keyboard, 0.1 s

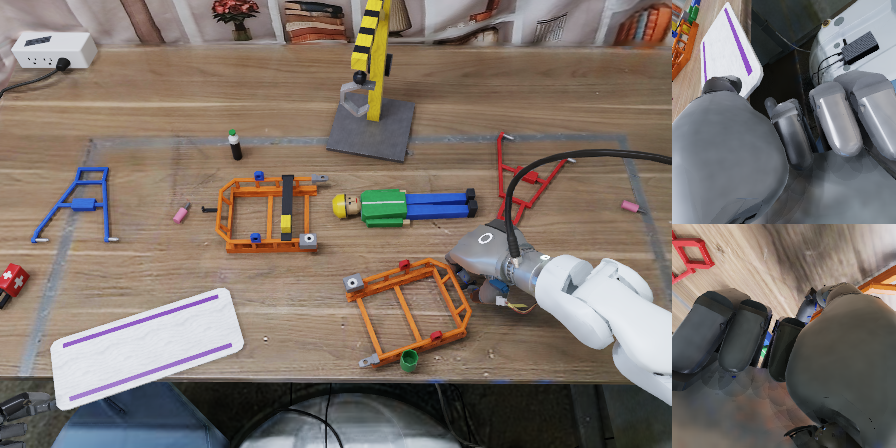R 206 832 388, 9 100 2, 32 -1 -95, 4, tips -29 -162 221, -27 -172 222, -10 -145 132, 11 -149 125, 27 -153 115. L -428 876 216, 94 1 34, -1 100 0, 35, tips -30 144 236, -30 188 236, -4 146 139, 19 148 135, 33 153 123. Camera 879, 0 86 52, 100 0 0

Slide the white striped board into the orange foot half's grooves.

R> a14 s5 x4 L> w1 x1
